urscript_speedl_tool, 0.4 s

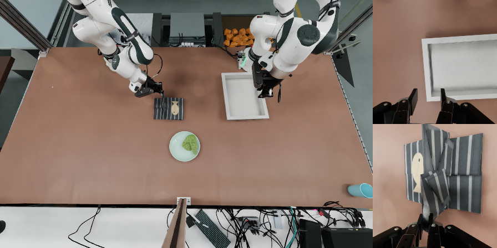R -172 941 553, 51 86 1, -86 51 0, 12. L 377 726 421, 0 100 0, 4 0 100, 40. Camera 1055, -1 95 33, 100 1 0

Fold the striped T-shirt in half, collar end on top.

speedl(in_tool([-0.003, 0.073, 0.024, 0.24, -0.01, 0.01]), a=5) # right
rq_move(254) # right
speedl(in_tool([0.000, 0.000, 0.000, 0.00, 0.00, 0.00]), a=5) # left
rq_move(142) # left
